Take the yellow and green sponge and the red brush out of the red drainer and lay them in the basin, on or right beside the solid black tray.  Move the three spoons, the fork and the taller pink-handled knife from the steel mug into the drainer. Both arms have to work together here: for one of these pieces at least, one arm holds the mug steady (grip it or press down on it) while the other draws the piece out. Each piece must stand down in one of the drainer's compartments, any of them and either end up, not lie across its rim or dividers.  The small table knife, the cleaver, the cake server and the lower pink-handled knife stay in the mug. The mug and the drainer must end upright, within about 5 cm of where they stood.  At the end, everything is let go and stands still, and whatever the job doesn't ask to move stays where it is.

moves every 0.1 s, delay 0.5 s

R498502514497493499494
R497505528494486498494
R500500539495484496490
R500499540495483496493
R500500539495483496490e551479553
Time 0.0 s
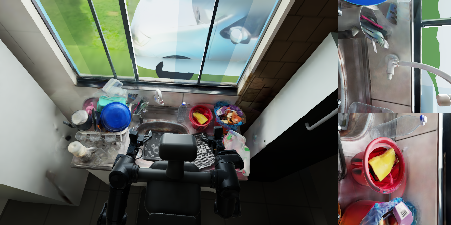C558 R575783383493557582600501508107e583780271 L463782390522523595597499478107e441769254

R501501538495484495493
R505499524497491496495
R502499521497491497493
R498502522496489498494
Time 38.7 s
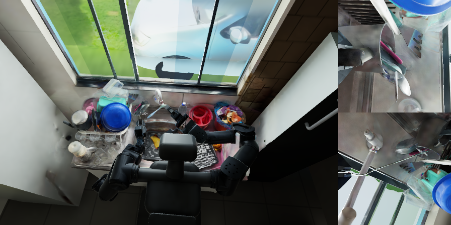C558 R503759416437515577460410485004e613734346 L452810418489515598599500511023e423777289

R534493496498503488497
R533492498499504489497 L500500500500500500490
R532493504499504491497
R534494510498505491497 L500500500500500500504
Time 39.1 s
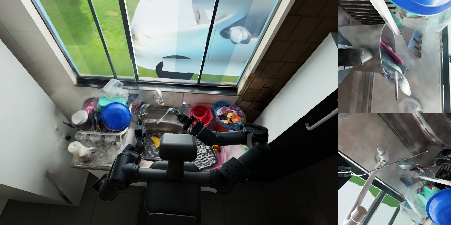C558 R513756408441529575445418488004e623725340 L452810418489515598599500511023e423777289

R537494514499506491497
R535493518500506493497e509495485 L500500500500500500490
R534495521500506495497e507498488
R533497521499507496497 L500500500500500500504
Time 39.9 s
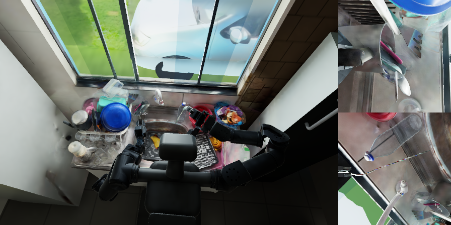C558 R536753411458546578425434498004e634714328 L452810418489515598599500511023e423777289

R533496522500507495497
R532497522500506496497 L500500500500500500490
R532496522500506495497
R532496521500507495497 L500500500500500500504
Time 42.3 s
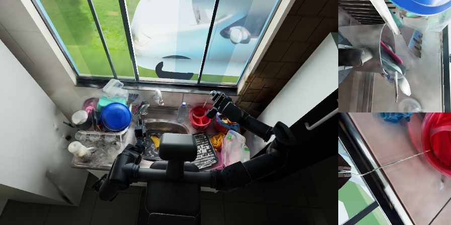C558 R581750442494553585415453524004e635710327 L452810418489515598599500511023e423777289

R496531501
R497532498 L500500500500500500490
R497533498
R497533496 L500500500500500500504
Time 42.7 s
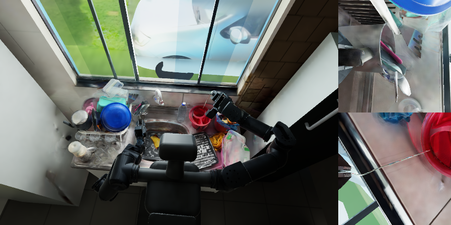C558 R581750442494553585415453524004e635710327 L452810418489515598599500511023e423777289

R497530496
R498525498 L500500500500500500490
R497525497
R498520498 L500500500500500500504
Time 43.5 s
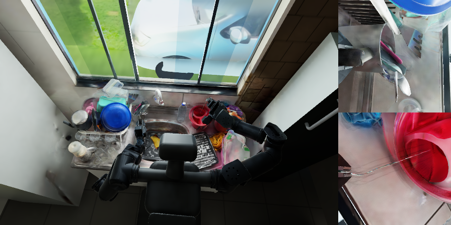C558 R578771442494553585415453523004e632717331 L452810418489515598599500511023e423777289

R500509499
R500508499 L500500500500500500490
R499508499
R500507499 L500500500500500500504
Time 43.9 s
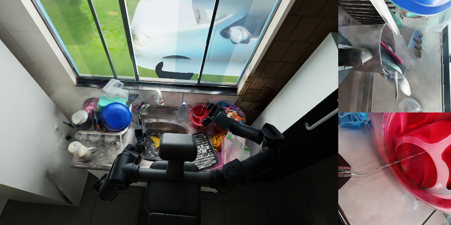C558 R578777442494553585415453524004e631719332 L452810418489515598599500511023e423777289

R500504499499501500527
R501502500499501500527 L500500500500500500490
R500501500500500500521e500505498
R500500500500500500506e500505498 L500500500500500500504
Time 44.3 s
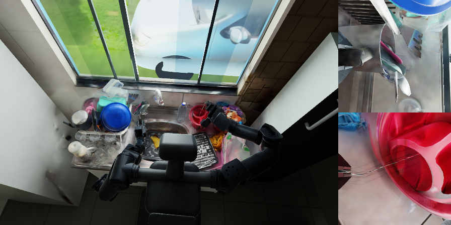C558 R577779442494553585415453524004e631720332 L452810418489515598599500511023e423777289

R501502499
L500500500500500500490
hold
L500500500500500500504
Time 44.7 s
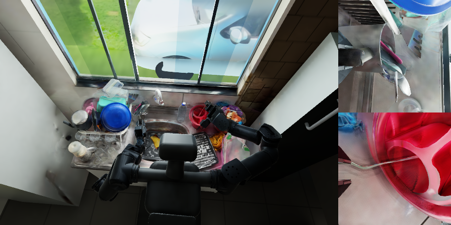C558 R577780442495553584415453524026e630721333 L452810418489515598599500511023e423777289

hold
L500500500500500500490
hold
L500500500500500500504
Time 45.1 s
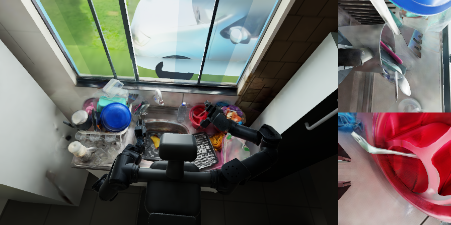C558 R577781441495554584415453525030e630722332 L452810418489515598599500511023e423777289

R500489485
R500478470 L500500500500500500490
R489480469500499504500
R478488474500497507500 L500500500500500500504
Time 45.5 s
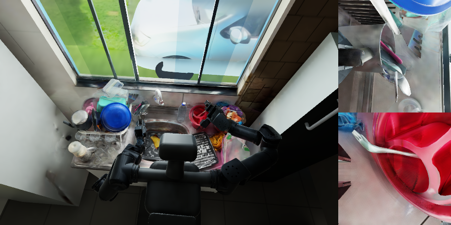C558 R577781442495554584415453525030e631722332 L452810418489515598599500511023e423777289

R475495478499497506500
R473500479499497507500 L500500500500500500490
R469502480499496508500
R467505480498496509500 L500500500500500500504
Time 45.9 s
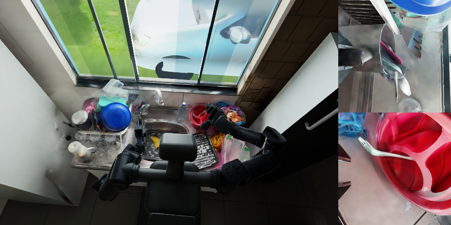C558 R577777434495554584415453525030e633721328 L452810418489515598599500511023e423777289

R466505480498496509500
R464504480498496509500 L500500500500500500490
R465504481498496509500
R464505483498496510500 L500500500500500500504
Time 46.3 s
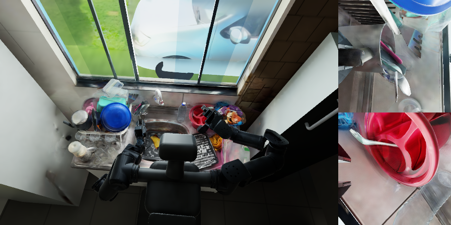C558 R567774425486554583419445522030e635721325 L452810418489515598599500511023e423777289

R463505485497496510500
R463505486497496510500 L500500500500500500490
R462504489498497510500e489520508
R461505491497497511500e487522509 L500500500500500500504
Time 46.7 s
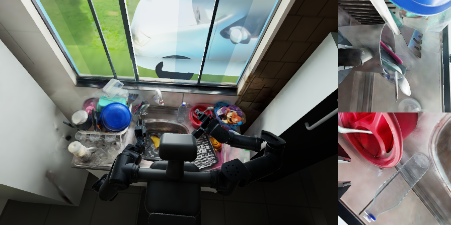C558 R555776418476554581425436520030e634724326 L452810418489515598599500511023e423777289

R461507491496497511500
R463506495496498511500 L500500500500500500490
R461505497497498512500
R461505499497498511500 L500500500500500500504
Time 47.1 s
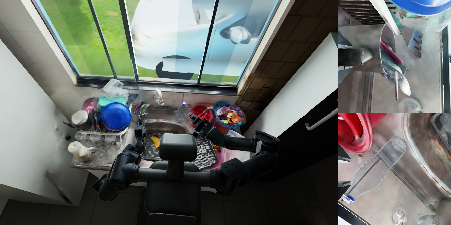C558 R541777412465552578434428519030e631728329 L452810418489515598599500511023e423777289

R462506499496499511500
R461504501496499512500 L500500500500500500490
R461505500496498512500
R462505501497498511500 L500500500500500500504
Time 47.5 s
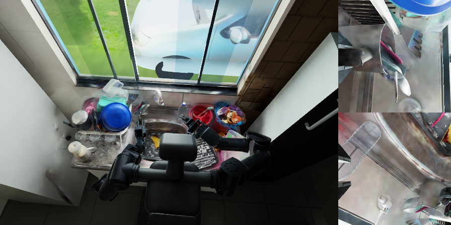C558 R527779409455550574445419521030e625735333 L452810418489515598599500511023e423777289

R462505501497499511500
R462505500496499511500 L500500500500500500490
R461505500496499512500
R461505501496498512500e473522502 L500500500500500500504
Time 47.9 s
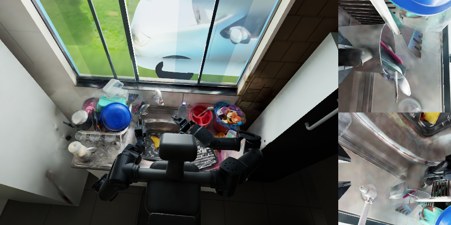C558 R513781409447547571456413524030e618742337 L452810418489515598599500511023e423777289

R463505501496498511500
R465506505497499510500 L500500500500500500490
R466505508498498509500
R470504508498498508500 L500500500500500500504
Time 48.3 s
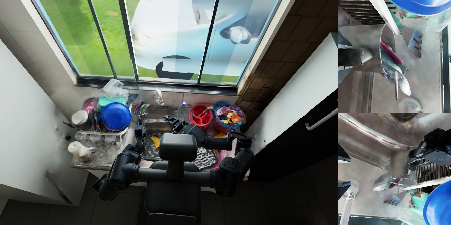C558 R497783409438540567472409529030e608750340 L452810418489515598599500511023e423777289

R482502506499499505500
R486502505500499503500 L500500500500500500490
R487502507500499503500
R487501507500499503500 L500500500500500500504
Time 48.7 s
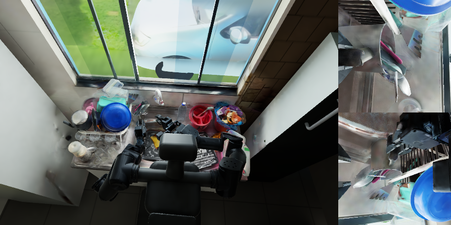C558 R483785411431534564484407533030e598756341 L452810418489515598599500511023e423777289

R489500506
R491500505500499502500 L500500500500500500490
R492499504
R494499505500499501500 L500500500500500500504
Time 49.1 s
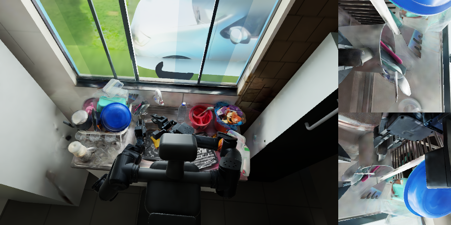C558 R475786413427530562490406534030e591758342 L452810418489515598599500511023e423777289

R493498504
R494498505500500502500 L500500500500500500490
R494498503
R497499502 L500500500500500500504
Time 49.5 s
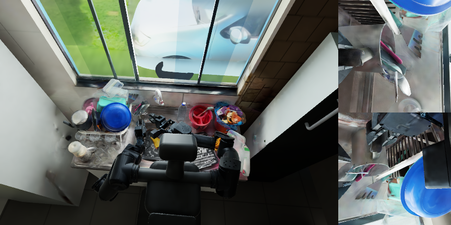C558 R471787415426528561492406534030e587759343 L452810418489515598599500511023e423777289

R498499500
L500500500500500500490
hold
L500500500500500500504
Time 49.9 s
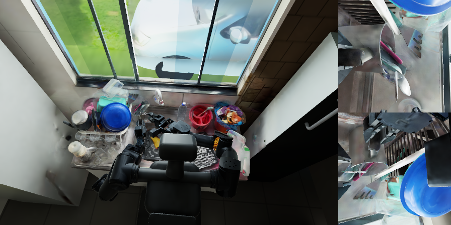C558 R469788416425528560493406534030e586759344 L452810418489515598599500511023e423777289

hold
L500500500500500500490
hold
R495501504 L500500500500500500504
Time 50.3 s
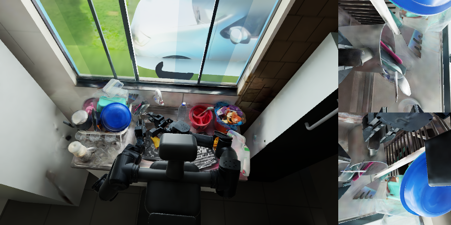C558 R469788417425527560494406534030e585759344 L452810418489515598599500511023e423777289

R491503507
R490503509 L500500500500500500490
R491503508
R493502507 L500500500500500500504
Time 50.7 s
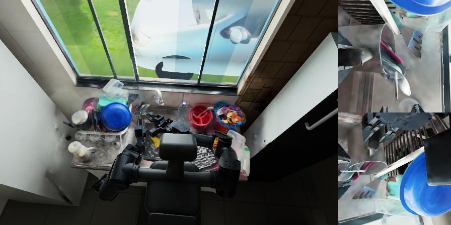C558 R469787417425527560494406534030e584759344 L452810418489515598599500511023e423777289

R496501504
R497501503 L500500500500500500490
R496502503
R495502504 L500500500500500500504
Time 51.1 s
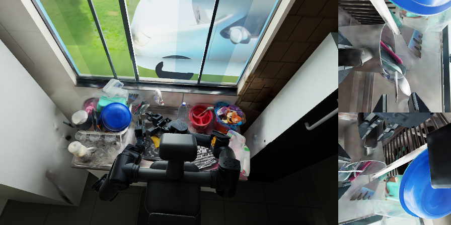C558 R465789419425527560494406535030e581759345 L452810418489515598599500511023e423777289

R495502504
R496501504 L500500500500500500490
R498501502501499500470
R499500501501499500470 L500500500500500500504
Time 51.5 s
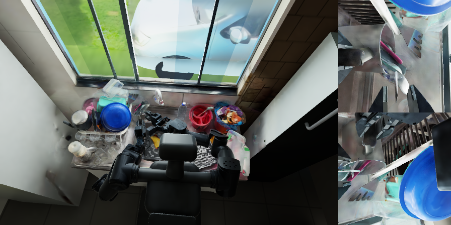C558 R464789420425527560494406535030e579759346 L452810418489515598599500511023e423777289

R500501500500500500481
L500500500500500500490
hold
L500500500500500500504
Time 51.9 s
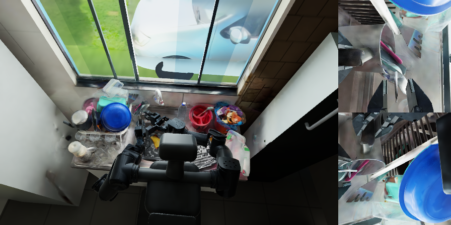C558 R462790422425527560494406534024e576758347 L452810418489515598599500511023e423777289

hold
L500500500500500500490
hold
L500500500500500500504
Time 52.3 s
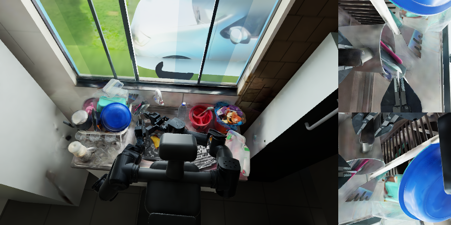C558 R462790422424526560494406534003e576758347 L452810418489515598599500511023e423777289

R503488498498501500498
R505476495497502500498 L500500500500500500490
R506468494497501501498
R505466493497501502498
